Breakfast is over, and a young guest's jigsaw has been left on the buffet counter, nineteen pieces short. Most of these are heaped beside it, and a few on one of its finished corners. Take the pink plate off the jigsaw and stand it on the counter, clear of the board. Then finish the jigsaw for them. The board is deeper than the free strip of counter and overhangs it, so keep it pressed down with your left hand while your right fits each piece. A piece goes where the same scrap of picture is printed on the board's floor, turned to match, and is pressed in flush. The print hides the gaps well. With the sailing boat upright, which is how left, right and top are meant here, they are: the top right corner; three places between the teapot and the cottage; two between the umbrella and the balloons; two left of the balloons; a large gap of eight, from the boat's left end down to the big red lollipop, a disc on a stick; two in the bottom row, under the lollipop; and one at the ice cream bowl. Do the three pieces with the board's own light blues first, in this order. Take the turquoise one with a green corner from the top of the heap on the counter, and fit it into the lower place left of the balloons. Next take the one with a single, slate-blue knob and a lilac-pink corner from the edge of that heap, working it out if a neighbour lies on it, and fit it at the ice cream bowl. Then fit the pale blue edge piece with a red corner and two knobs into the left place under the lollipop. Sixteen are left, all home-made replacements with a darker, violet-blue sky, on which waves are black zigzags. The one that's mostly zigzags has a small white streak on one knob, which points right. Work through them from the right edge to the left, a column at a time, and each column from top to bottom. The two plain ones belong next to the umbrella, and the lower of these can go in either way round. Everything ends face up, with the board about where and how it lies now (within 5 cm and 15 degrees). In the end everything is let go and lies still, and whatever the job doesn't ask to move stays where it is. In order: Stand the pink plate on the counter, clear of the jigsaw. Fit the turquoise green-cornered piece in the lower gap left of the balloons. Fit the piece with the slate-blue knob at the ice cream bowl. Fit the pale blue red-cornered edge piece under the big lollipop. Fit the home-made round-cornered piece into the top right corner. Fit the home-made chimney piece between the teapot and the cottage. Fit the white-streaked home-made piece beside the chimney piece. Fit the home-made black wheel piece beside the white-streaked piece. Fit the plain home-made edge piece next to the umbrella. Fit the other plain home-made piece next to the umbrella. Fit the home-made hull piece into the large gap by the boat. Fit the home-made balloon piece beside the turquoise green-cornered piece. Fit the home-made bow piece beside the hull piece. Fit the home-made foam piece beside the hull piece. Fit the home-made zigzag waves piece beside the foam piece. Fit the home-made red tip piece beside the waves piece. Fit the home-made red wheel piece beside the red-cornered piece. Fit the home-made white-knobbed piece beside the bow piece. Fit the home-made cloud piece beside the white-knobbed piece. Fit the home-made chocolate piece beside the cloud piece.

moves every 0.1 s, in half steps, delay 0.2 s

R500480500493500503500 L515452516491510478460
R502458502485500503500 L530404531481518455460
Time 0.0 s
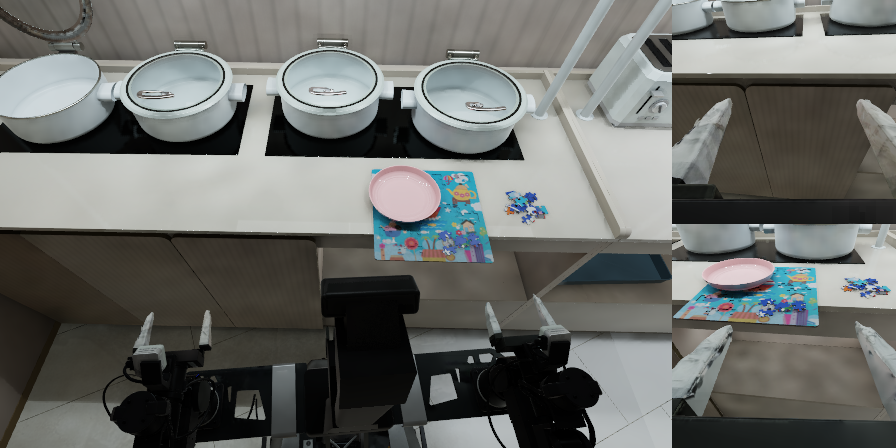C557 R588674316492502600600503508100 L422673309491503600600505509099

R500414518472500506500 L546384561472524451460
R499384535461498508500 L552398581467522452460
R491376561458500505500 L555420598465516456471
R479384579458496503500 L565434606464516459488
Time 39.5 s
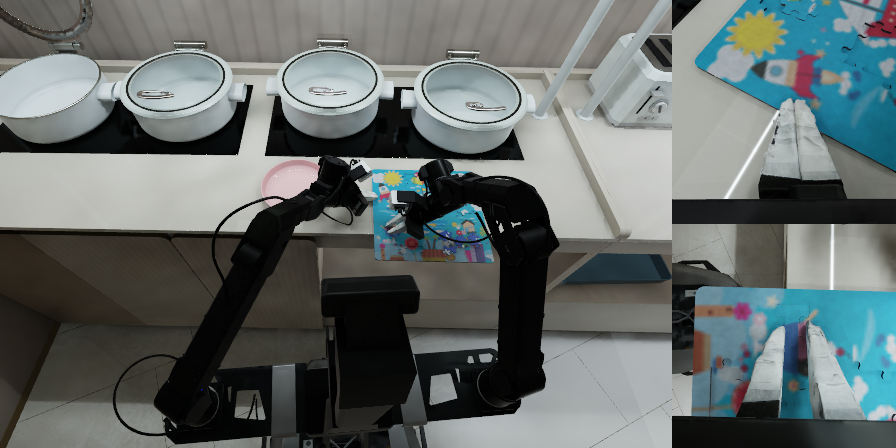C557 R533699374433574503503498600009 L528701403576549542547501412000

R496518499 L498510500
R500518498 L498510502
R501516496 L498506502
R501516496 L498502502
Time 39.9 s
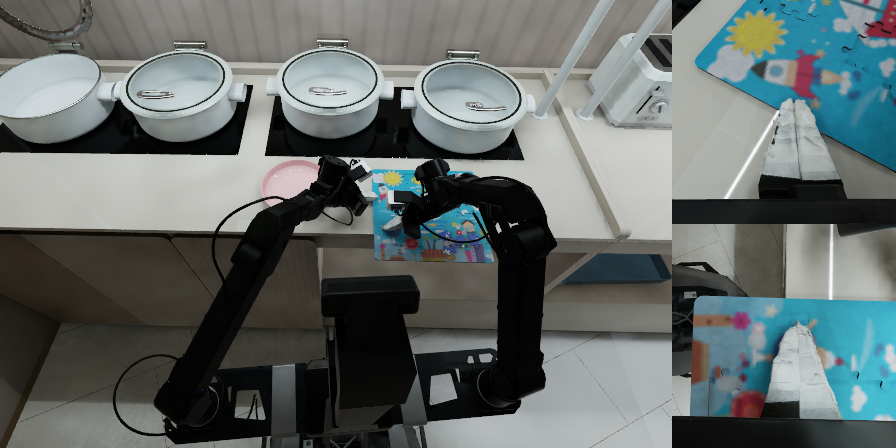C557 R531700374433574503503498600000 L528701403576549542547502412000

R500514498
R500512498
R500508498
R500508498
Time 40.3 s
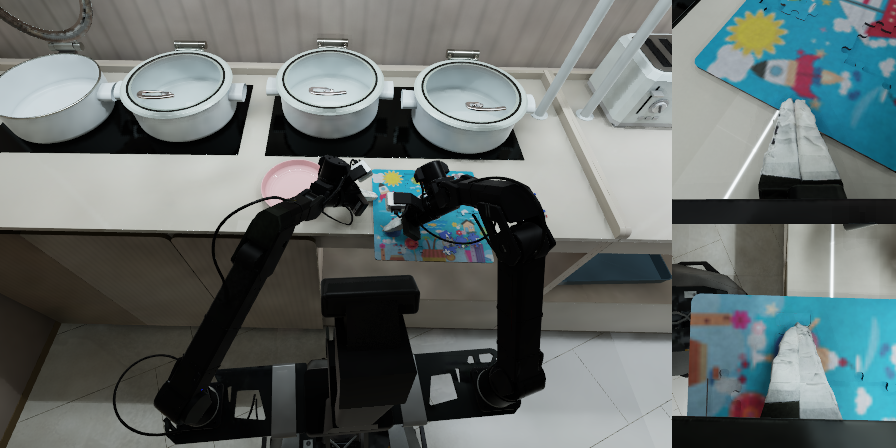C557 R531701374433574503503498600000 L528701403576550541547501412000

R500508498
R500506498
hold
hold
hold
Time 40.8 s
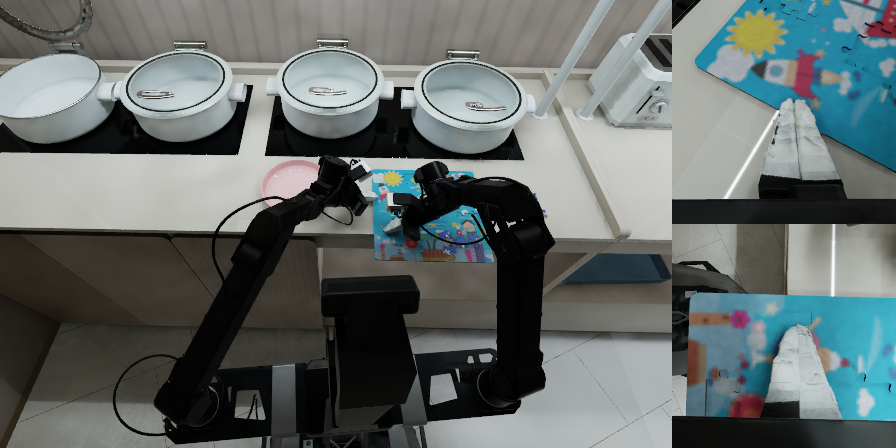C557 R531702374433574503503499600000 L528701403576550541547501412000

R500494498
R500484500504500501500
R500476500502500500500
R500470500498500500500
R522470511500526500533
R546470522504552501533
R565472520506560501523
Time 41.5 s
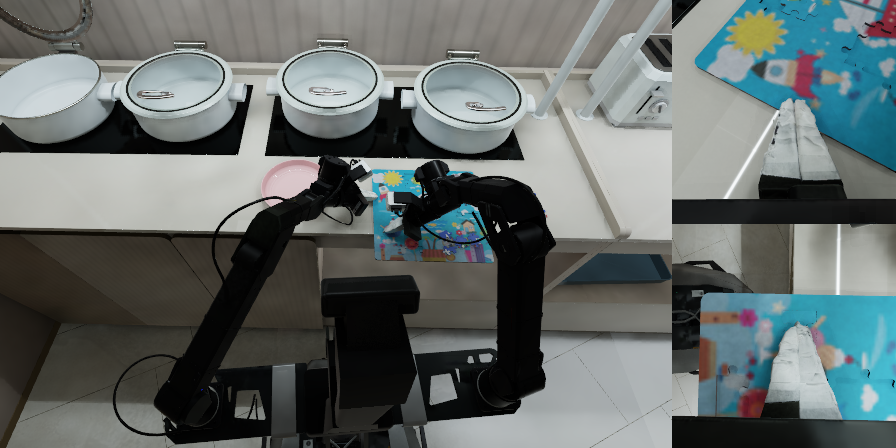C557 R532700373434575503506502600005 L528701403576550541547501412000

R573476520504560501505
R579480521504560501500
R583482524504560501500
R587482525504560501500
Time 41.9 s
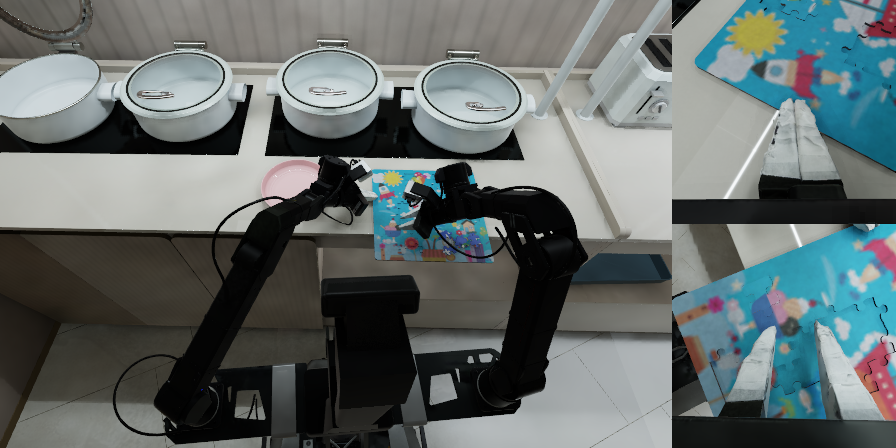C557 R543696378441575530547501588032 L528701403576550541547501412000

R591482526504560499500
R594482528502562498500
R596482531502560500500
R598484531504560501500
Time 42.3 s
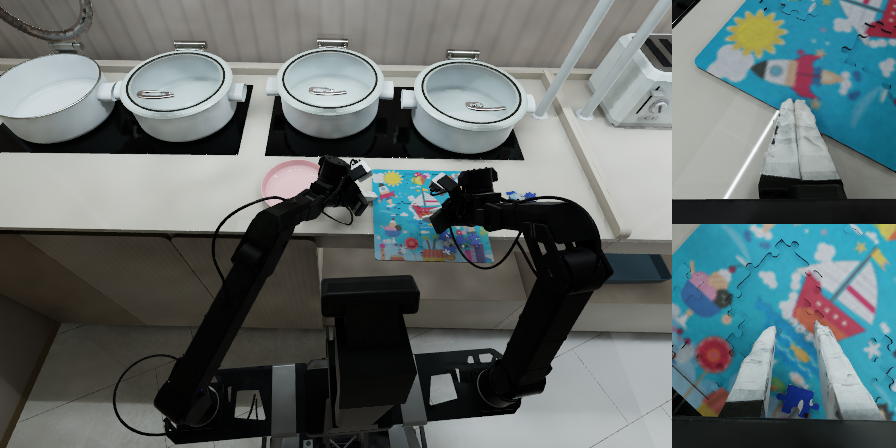C557 R561694383460575553580501560032 L528701403576550541547501412000

R600486532504562499500
R596488531504560499500
R594488530504560499500
R595488533502560498500
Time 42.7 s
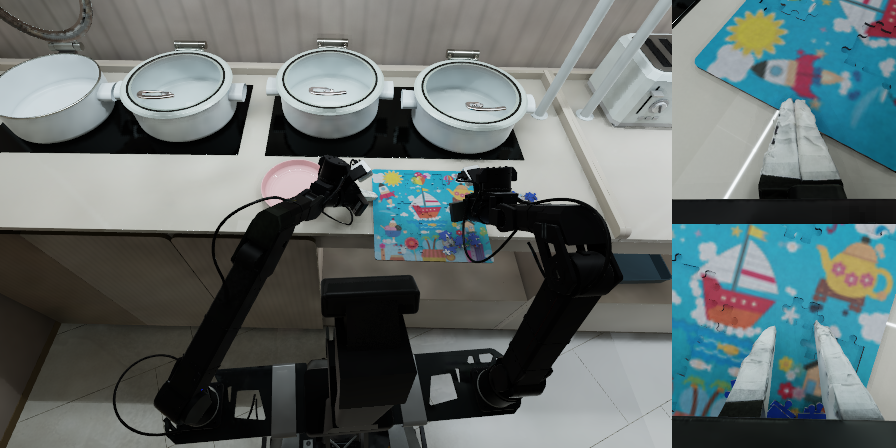C557 R580693389487575565598501519032 L528701403576550541547501412000

R593492534502560500500
R587494533502560500500
R584496530502560498500
R578498529502560498500
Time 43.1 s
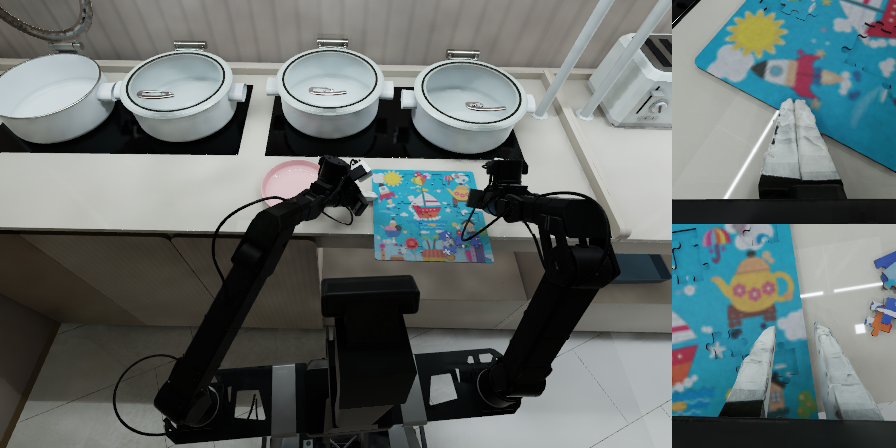C557 R599692395516575564597501475032 L528701403576550541547501412000

R574500528502558498500
R566500526500558500500
R560500523500560500500
R547500520502552498500
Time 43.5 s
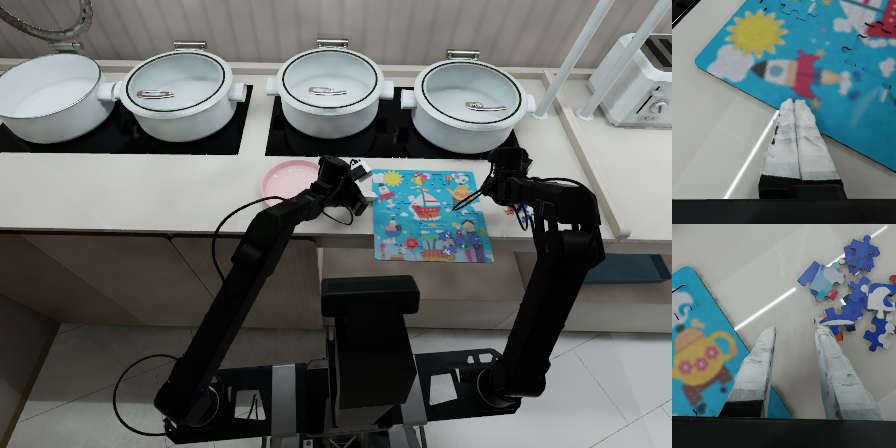C557 R614693399543575551577500436032 L528701403576550541547501412000

R535502518502544498500
R522506511500524500500
R515510507
R512508501
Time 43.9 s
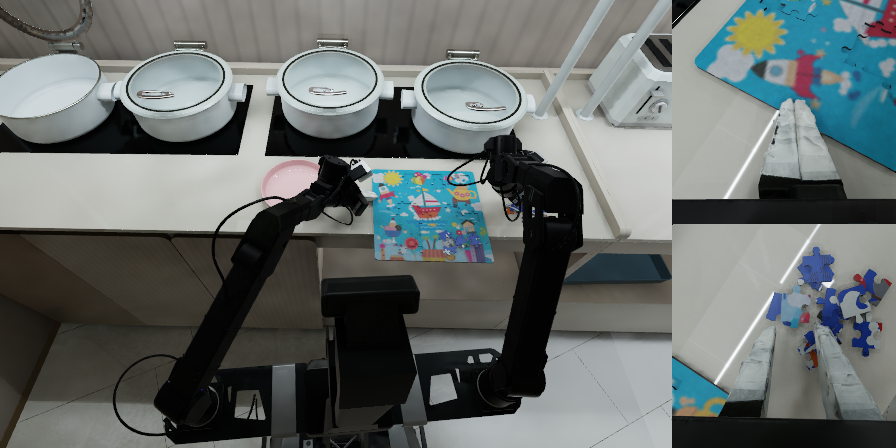C557 R622695402558575533550500413032 L528701403576550541547501412000

R510506500
R507502497
R504498499
R504496501
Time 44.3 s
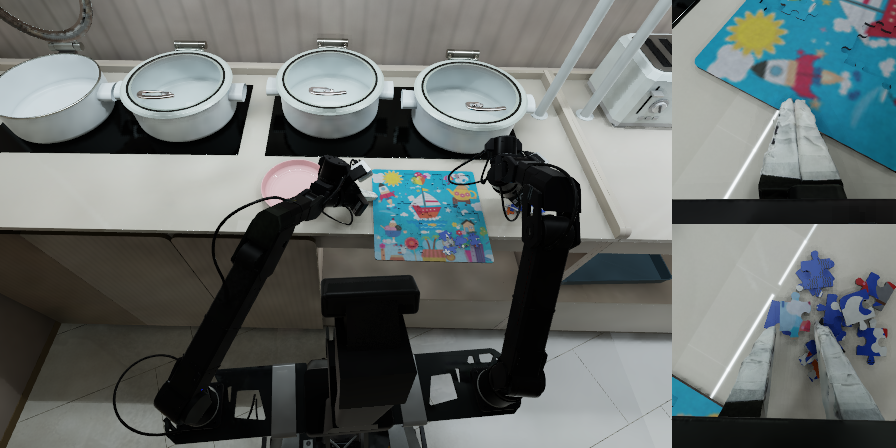C557 R624697402558575532548501412032 L528701403576550541547501412000

R502496500
R502496500
R502496500
R502496500
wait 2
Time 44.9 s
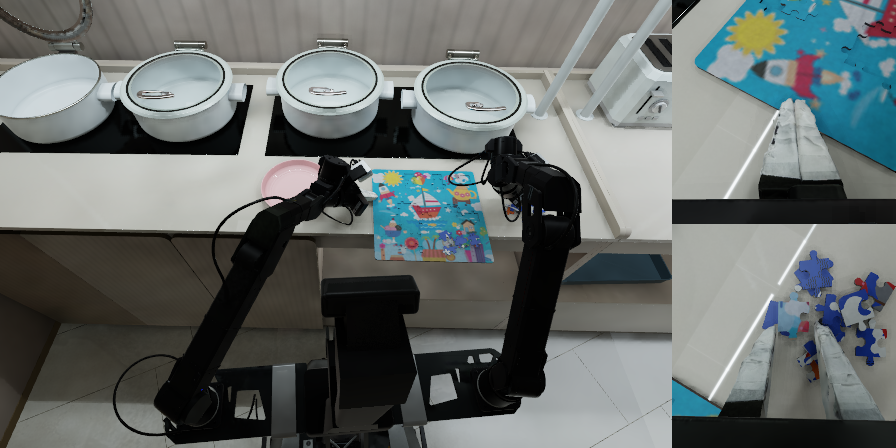C557 R624697402558575532548500412032 L528701403576550541547501412000

hold
R502506500
R504512501
R504516499
R504516499
R502514498
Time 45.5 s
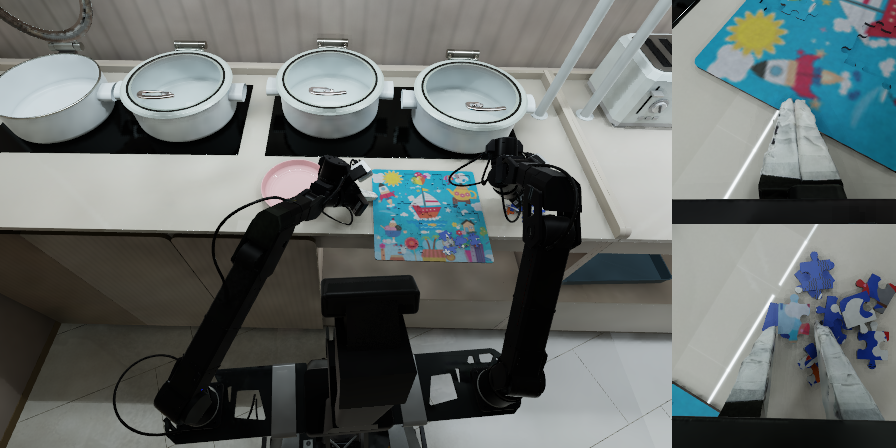C557 R625698402558574533548501412032 L528701403576550541547501412000

R502514498
R500516500
R500512498
R498508498
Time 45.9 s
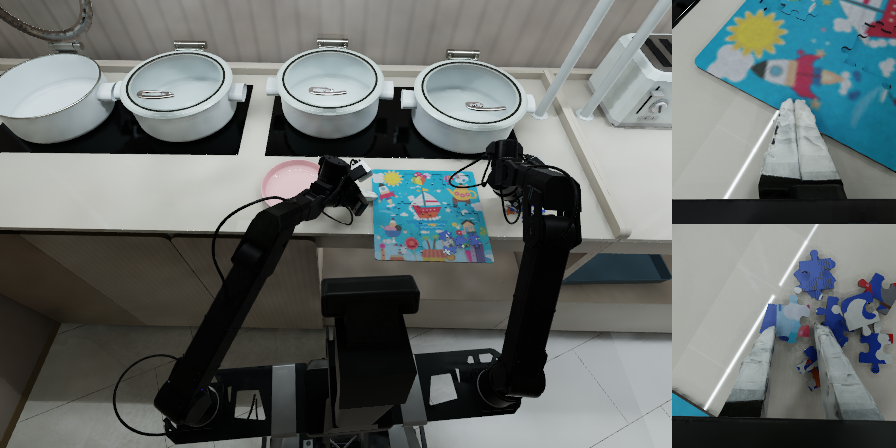C557 R626700402558574533548501412032 L528701403576550541547501412000

R500504500
hold
hold
hold
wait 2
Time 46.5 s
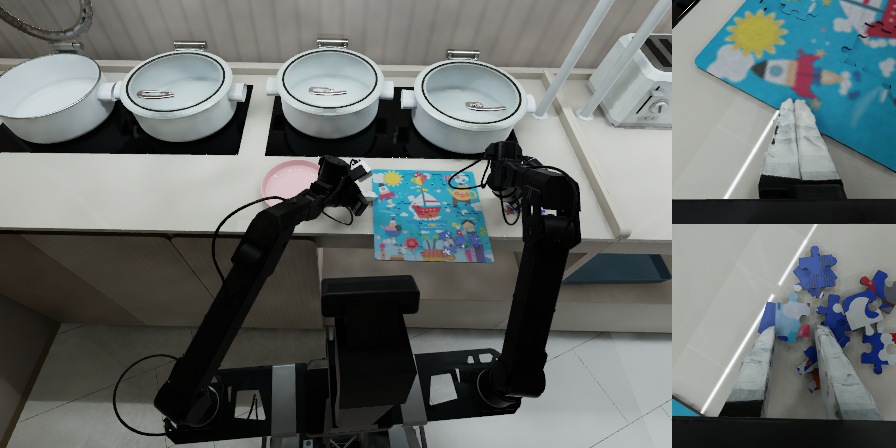C557 R626701402558574532548501412032 L528701403576550541547501412000

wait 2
R498504498
R498506498
R498504500500498500486
R498500500500500500486
R498500498500500500492
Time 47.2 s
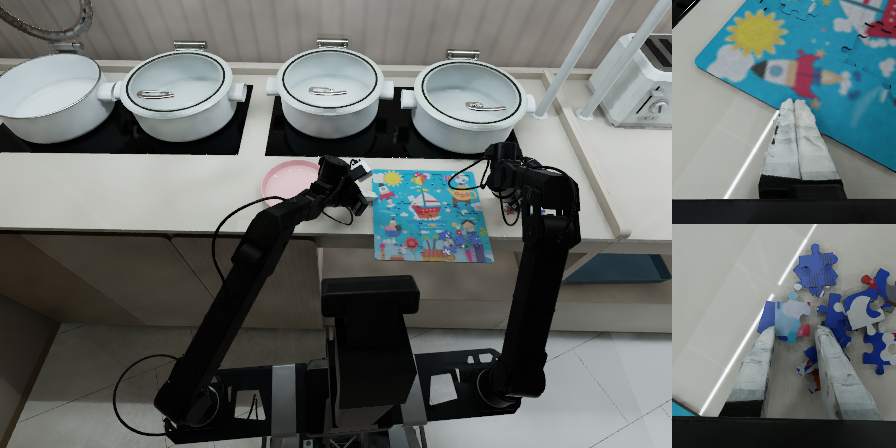C557 R626702402558574533548501412030 L528701403576550541547501412000

R498500498500500500494
R498500498500500500494
R498500498500500500494
R498492500502500500504
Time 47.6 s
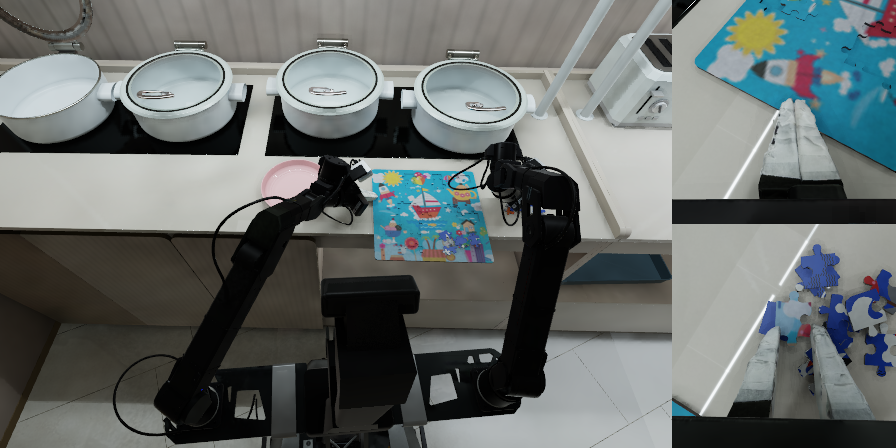C557 R625702402558574533548501412026 L528701403576550541547501412000

R500482500504500499500
R500474500502500500500
R500464502500500500500
R499472506
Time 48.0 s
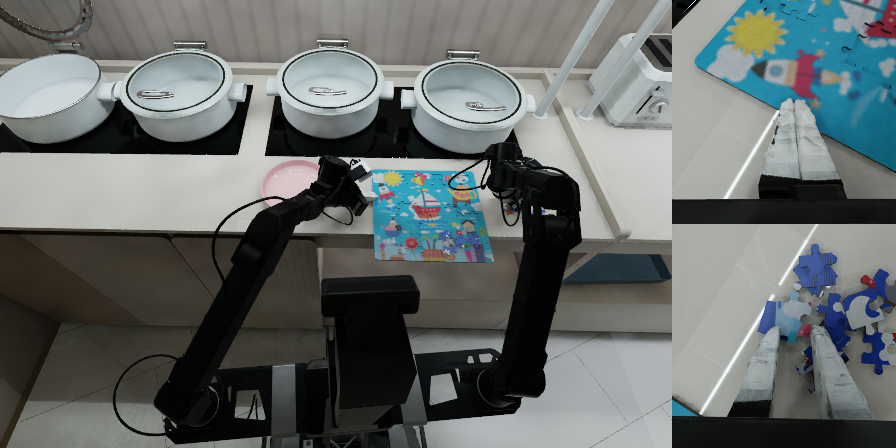C557 R625701402558574533548500412026 L528701403576550541547501412000

R501482506
R501492504
R501492504
R499492504
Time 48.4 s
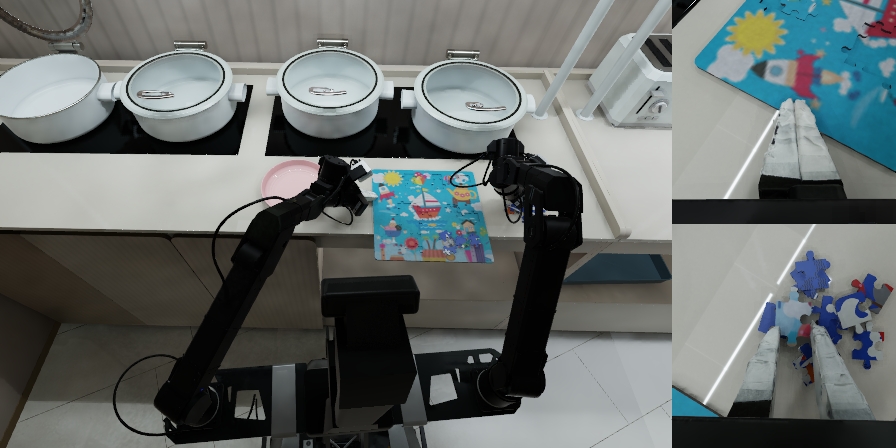C557 R625698401558575532548500412026 L528701403576550541547501412000

R499492504
R500494502
R502496502
hold
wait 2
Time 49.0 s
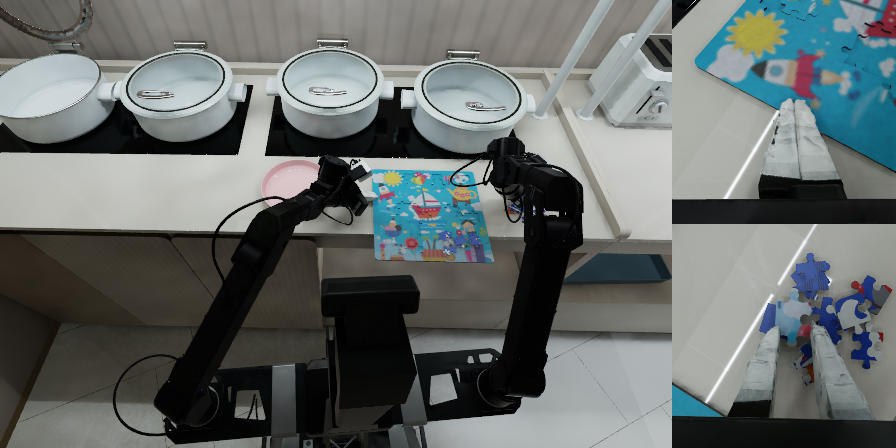C557 R625698402558575532548500412026 L528701403576550541547501412000

R481498492500474500500
R463494482500448500500
R449492462500440500500
R441496459498440500500
R436500454498440500500
R432500455498440500500
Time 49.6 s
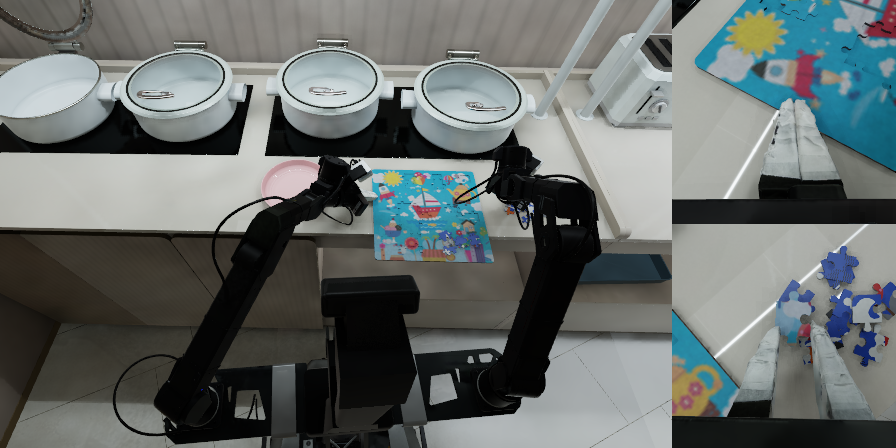C557 R618695400544574552576501435026 L528701403576550541547501412000

R429500452498440500500
R427500451498440502500
R425500449498440502500
R425500451500440500500
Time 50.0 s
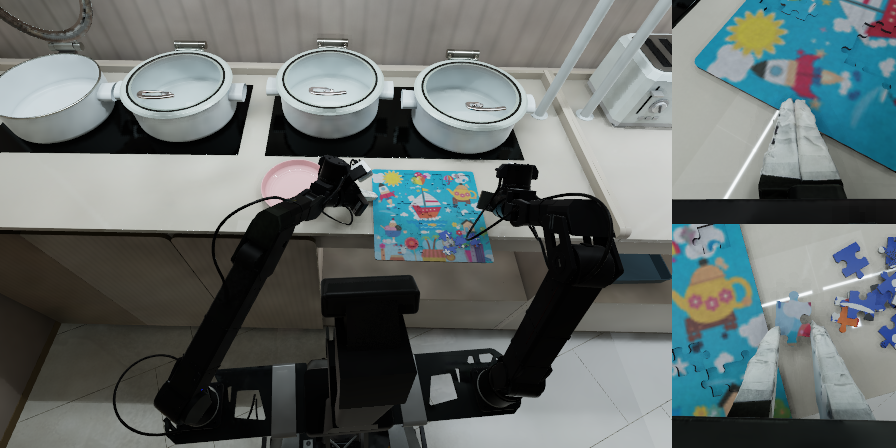C557 R604694392517574565597500474026 L528701403576550541547501412000

R423500451500440500500
R421502448498440500500
R421502450498440500500
R421504450498438500500
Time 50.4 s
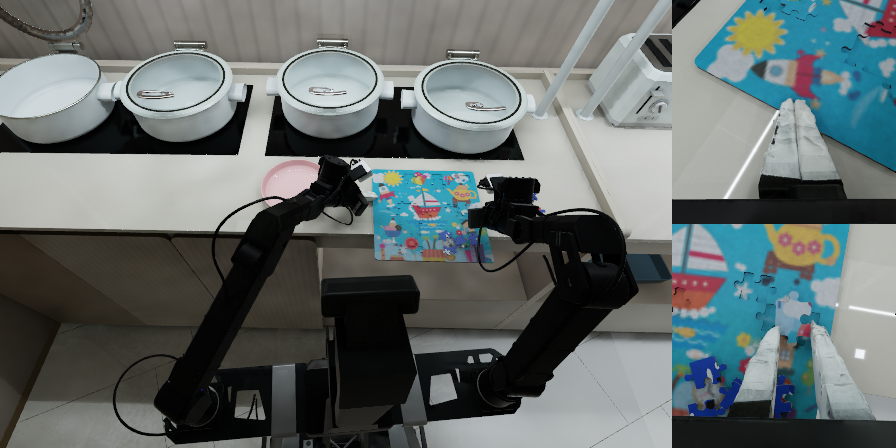C557 R588693383488573567598500518026 L528701403576550541547501412000

R424506453498438500500
R426506453496440499500
R429504458496440501500
R428504462498438502500
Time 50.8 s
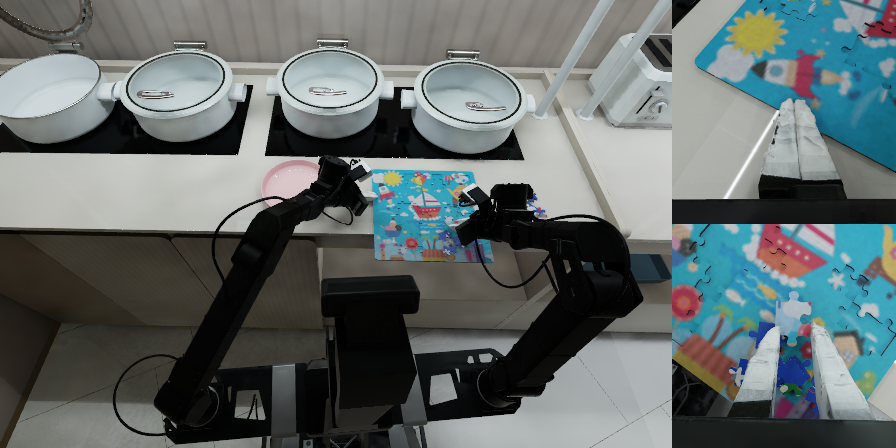C557 R572694374461574555581499559026 L528701403576550541547501412000

R435508468498440500500
R440512467496440499500
R445512472496440499500
R450512475496440499500
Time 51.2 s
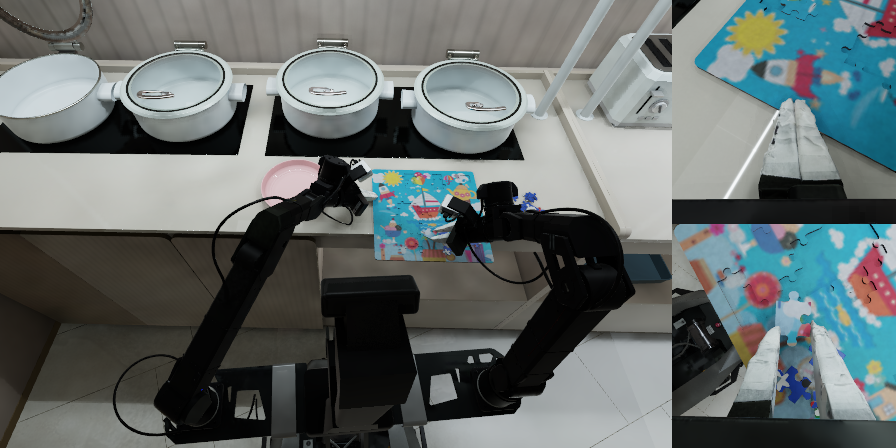C557 R559694366441574532547499588026 L528701403576550541547501412000

R461512481496446501500
R470512487496454501500
R479518493498476500500
R484522497498494500500
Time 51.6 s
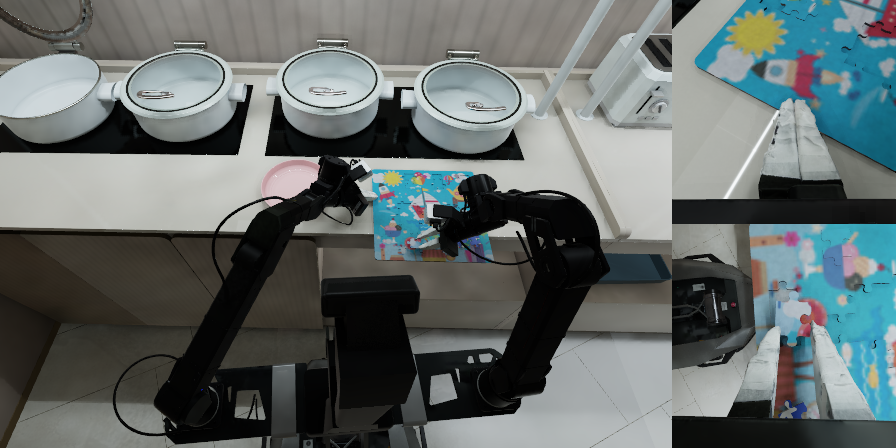C557 R550695361433574506508499600026 L528701403576550541547501412000

R491520494
R493518492
R495514493
R497510493
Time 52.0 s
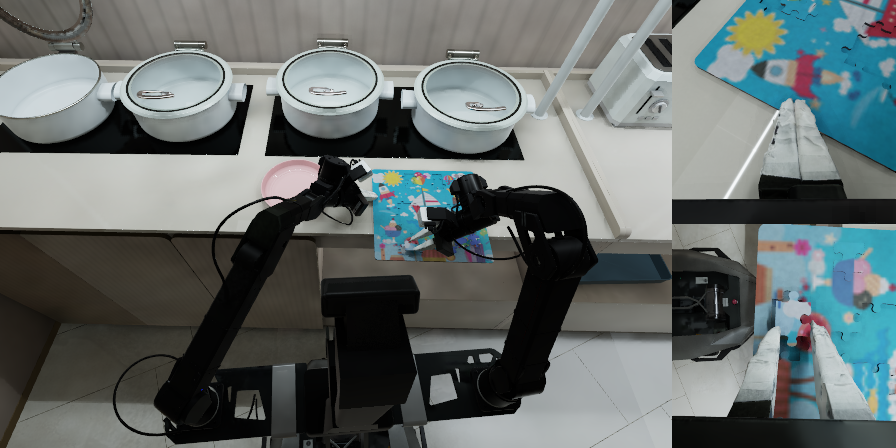C557 R548698361433574502501498600026 L528701403576550541547501412000

R499506494
R499506496
R499506496
R499506496
hold
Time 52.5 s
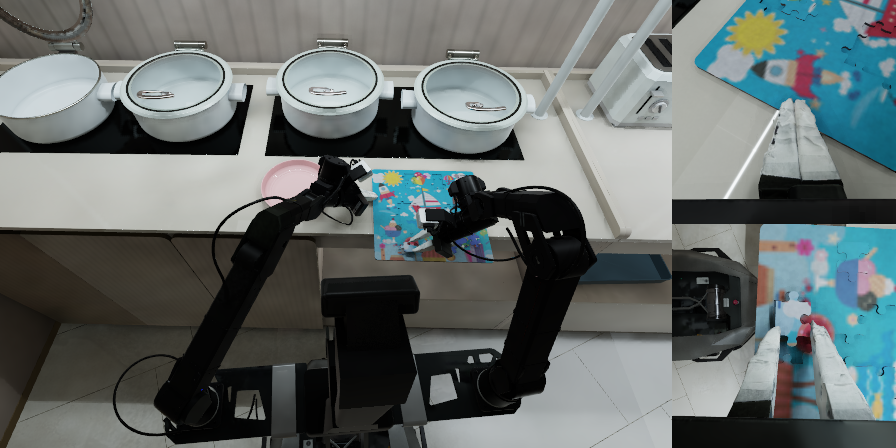C557 R547699360433574502501498600026 L528701403576550541547501412000

hold
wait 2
R498506500 L498506500
R494512499 L498510500
R497510497 L498510500
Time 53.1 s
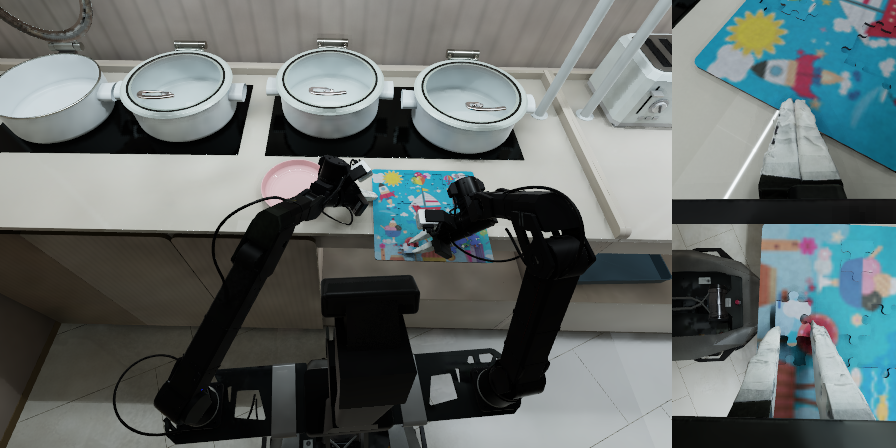C557 R547699360433574501501499600026 L528701403576550541547501412000

R498508498 L498510500
R500506500 L498510500
R500506500500500500514 L498510500
R500502500500500500508 L498510500
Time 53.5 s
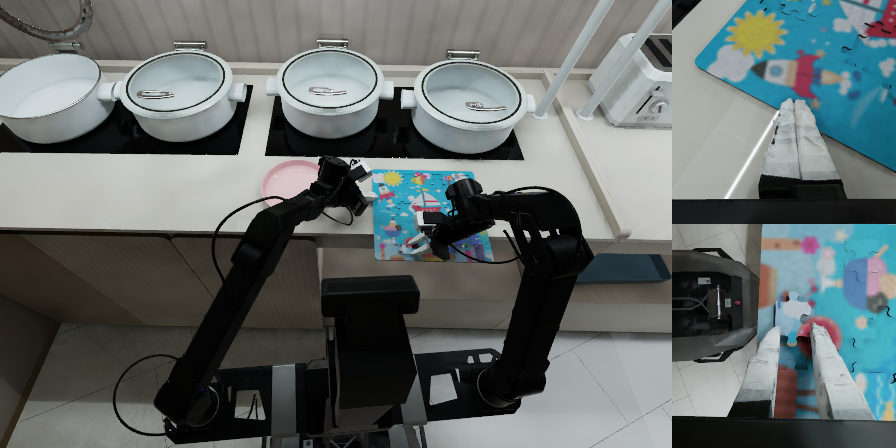C557 R546701360433574501501499600026 L528701403576549542547502412000

L498510500
L498510500
L498510500
L498510500
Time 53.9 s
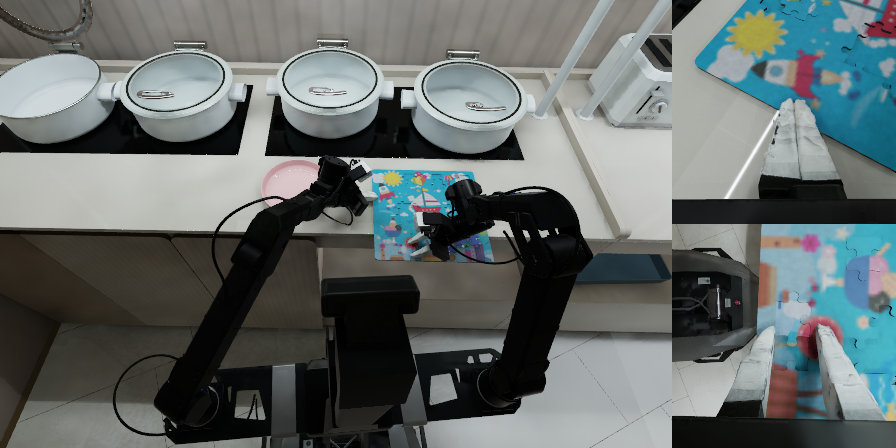C557 R546701360433574501501499600034 L528701403576549542547502412000

L498510500
R500494500 L498508500
R500488502504500501500 L498504500
R500484502506500501500 L500502500
R500482502506500501500
R500488502
R500494502
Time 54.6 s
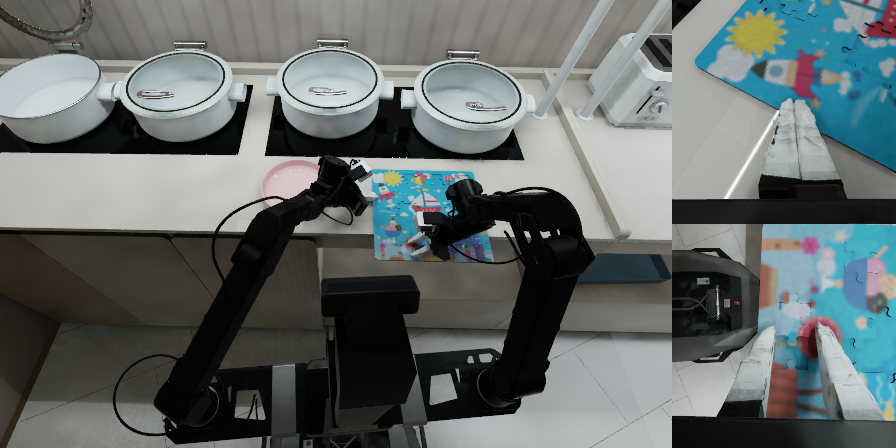C557 R546700360433574502501498600034 L528701403576550541547501412000

R500496500
hold
hold
hold
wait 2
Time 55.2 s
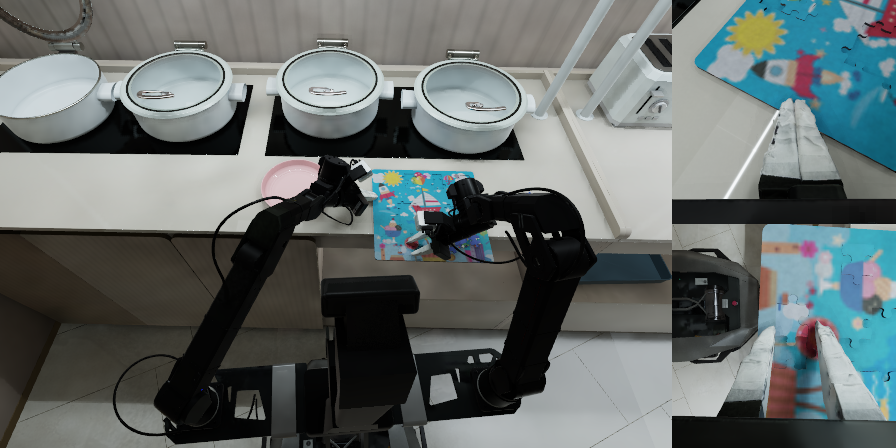C557 R546699360433574503501497600034 L528701403576550541547501412000

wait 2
R497504495498500500467 L500506500
R492506490494500499466 L498510500
R492506490494500499481 L498510500
R495510495 L498510500
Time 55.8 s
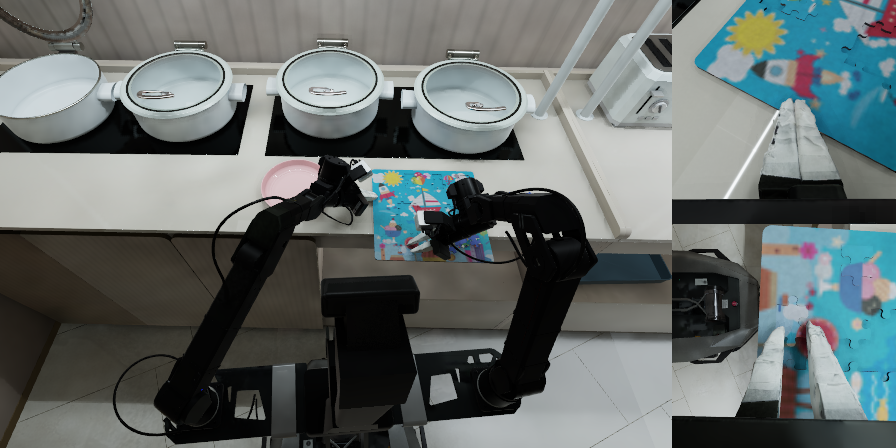C557 R546699360433574503501498600010 L528701403576550541547501412000

R496516501 L498510500
R498512502 L498510500
R498514500 L498506500
R498514500 L498502500
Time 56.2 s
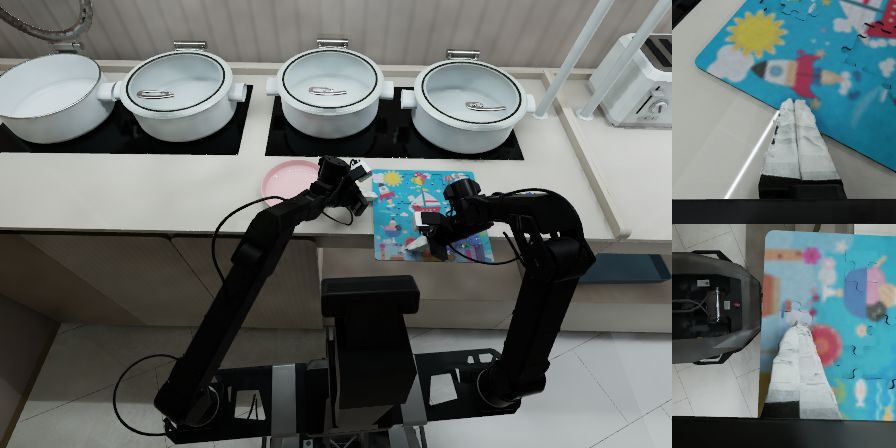C557 R545700359433574502501498600000 L528701403576549542547502412000

R498512498 L498502500
R500510498
R500506498
R500506498
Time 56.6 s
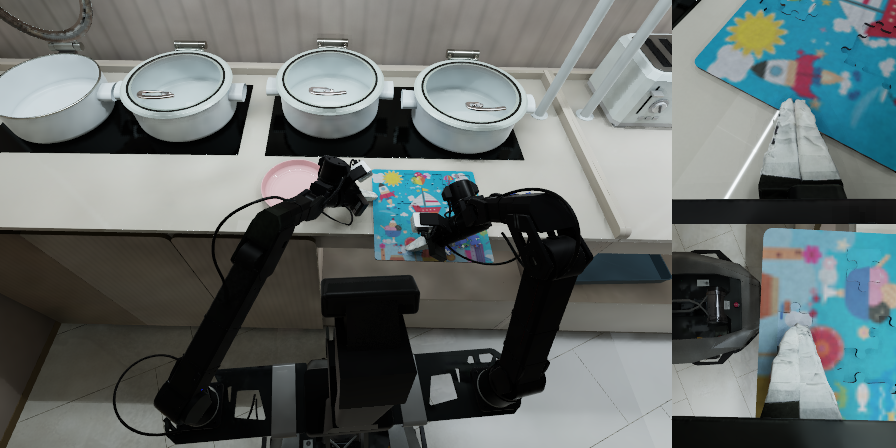C557 R544701359433574502501498600000 L528701403576549542547502412000

R500506498
R500506498
R500504498
R500502500
hold
R500494500502500500500
R500484502506500501500
R500476500502500500500
R500470500498500500500
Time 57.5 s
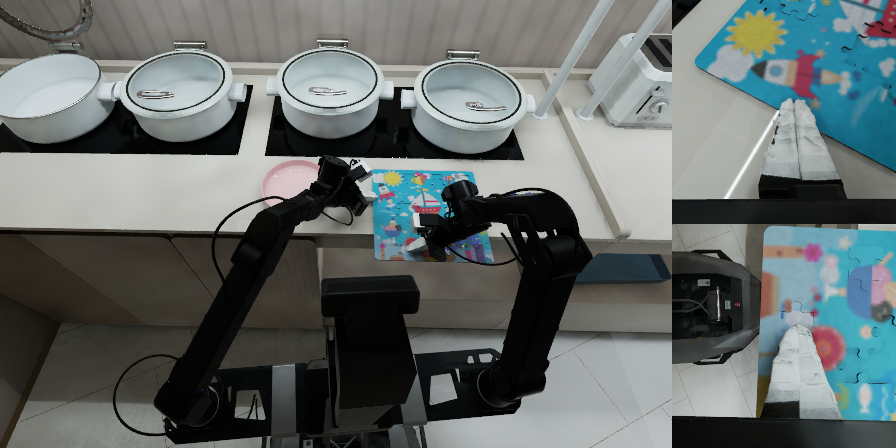C557 R544702359433574502501499600000 L528701403576549542547502412000

R520472510498508500533
R542474521502516500533
R586474539504526501523
R616470550504532501505
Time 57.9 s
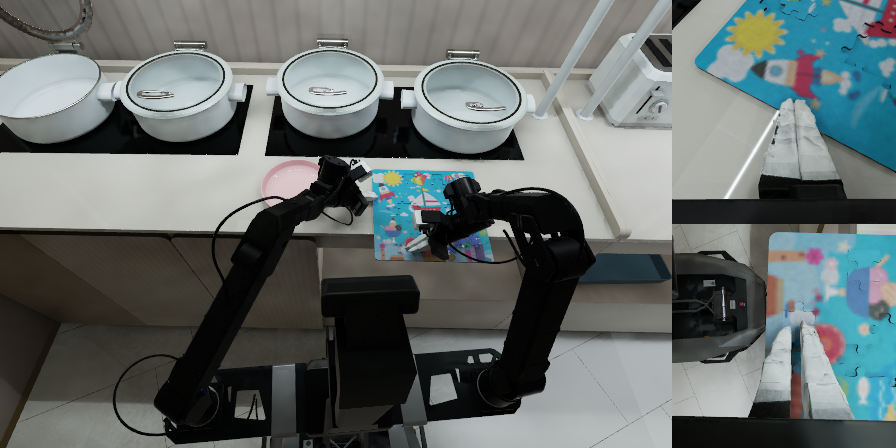C557 R546698359433575501503501600019 L528701403576549542547502412000

R633470557504534501500
R633474557504532501500
R633482557502530500500
R633486555502528500500
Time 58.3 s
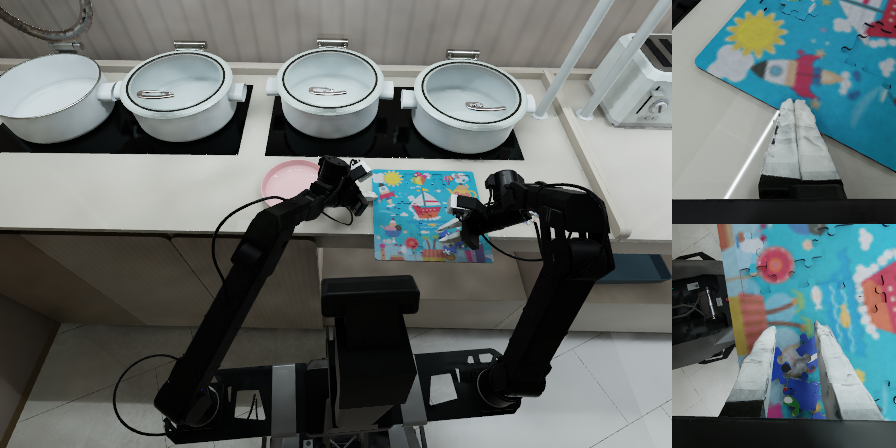C557 R568694368435575515523501597032 L528701403576549542547502412000

R635488556502528500500
R636490554502528500500
R638494554502528498500
R638494554504530499500
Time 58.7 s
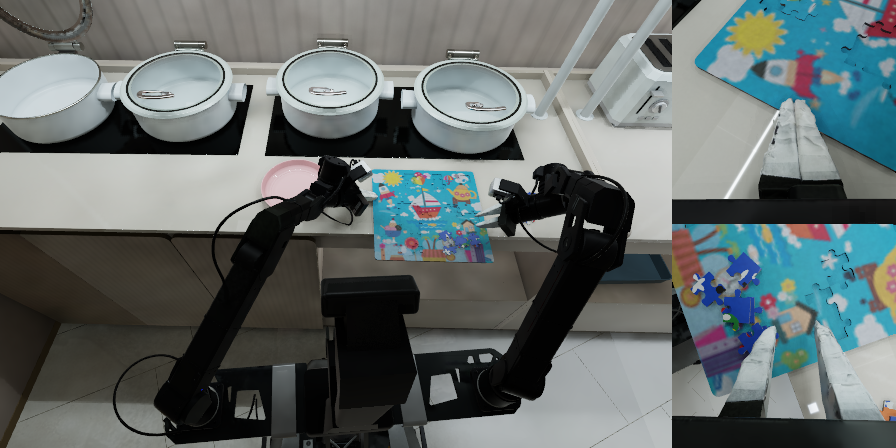C557 R593692378439575526541502591032 L528701403576549542547502412000

R638498552504532499500
R639502548504534499500
R622508541502534498500
R606512531502536498500
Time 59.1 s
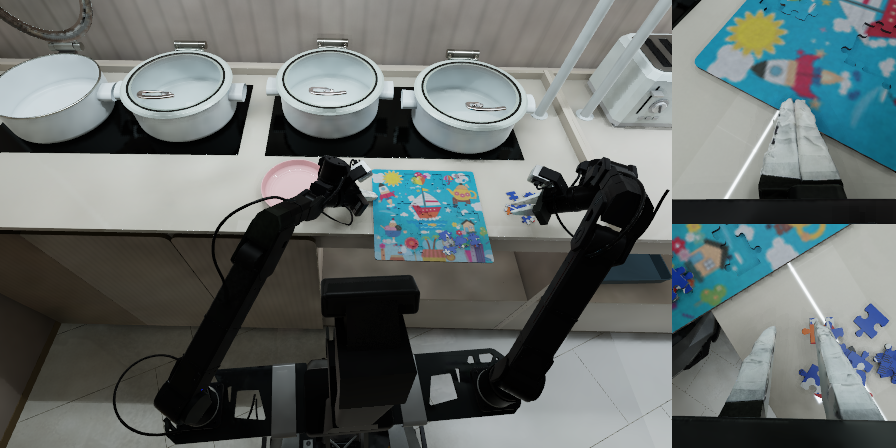C557 R619692387446575538559501581032 L528701403576549542547502412000

R563512513502520498500
R529512500505506497500
R511510494
R506508493
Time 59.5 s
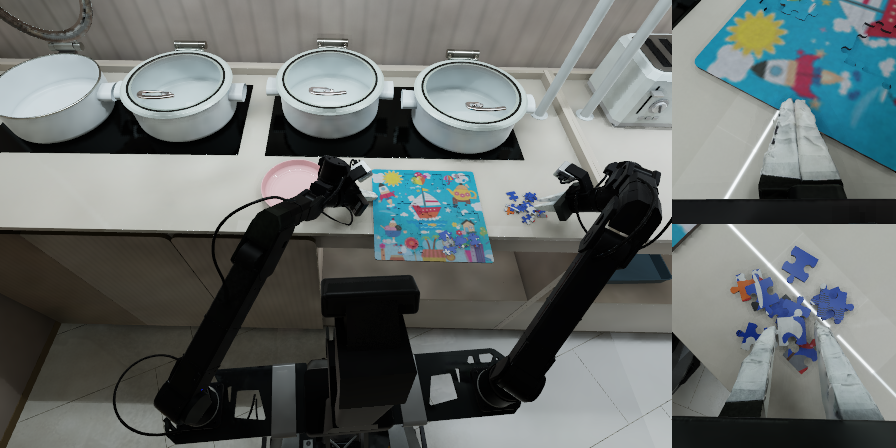C557 R635695392454574548573501569032 L528701403576549542547502412000

R505498495
R507494497
R506492499
R504492499
